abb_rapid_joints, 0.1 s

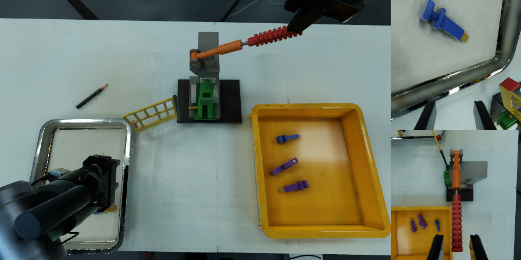R joints -114 -73 81 -95 65 -72 47, 402 -136 356, -1 30 -95, 100 1 0, 31. L joints 3 58 -34 -138 5 61 -57, 183 210 82, 38 -14 -91, 92 -7 39, 47. Camera 139 14 612, 29 0 -96, 1 -100 1
T_ROB_R: MoveAbsJ [-113.5,-73.0,81.3,-94.7,65.1,-72.0,47.1], vmax, fine, tool0;
T_ROB_R: g_MoveTo 31.0;
T_ROB_L: MoveAbsJ [3.4,58.1,-34.1,-137.9,5.5,60.8,-56.7], vmax, fine, tool0;
T_ROB_L: g_MoveTo 46.8;

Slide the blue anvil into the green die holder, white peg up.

T_ROB_R: g_MoveTo 32.4;
T_ROB_L: MoveAbsJ [13.4,60.2,-22.5,-134.7,18.2,61.0,-69.5], vmax, fine, tool0;
T_ROB_L: g_MoveTo 48.0;
